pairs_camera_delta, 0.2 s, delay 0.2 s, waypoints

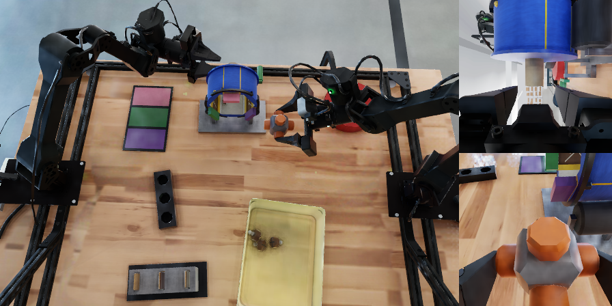R 131 -71 864, -85 15 50, 5 -93 37, 76. L -34 -232 887, 93 33 -14, 1 37 93, 49. Camera 863, -1 -37 -93

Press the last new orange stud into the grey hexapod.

R: position x=+15 y=-17 z=+21 rotation rx=-0.2 ry=+1.3 rz=+0.5 grip=-40 | L: position x=+0 y=+0 z=+0 rotation rx=+0.1 ry=+0.0 rz=+0.1 grip=+1
